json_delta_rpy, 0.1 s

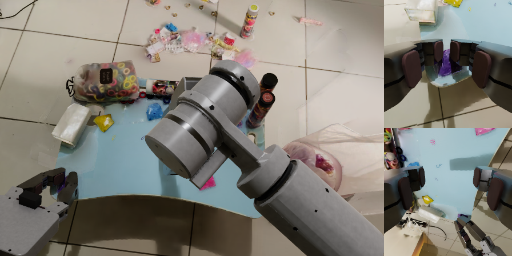R 535 -26 127, 16 18 -97, -99 0 -17, 101. L 490 246 20, 68 -26 -69, -35 -94 1, 24. Base. Camera 276 -34 884, 37 -6 -93, -4 -100 5

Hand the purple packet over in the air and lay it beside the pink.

{"left": {"position": {"x": -3.2, "y": 1.2, "z": 0.8}, "rotation": {"roll": 0.2, "pitch": -0.1, "yaw": 0.0}}}
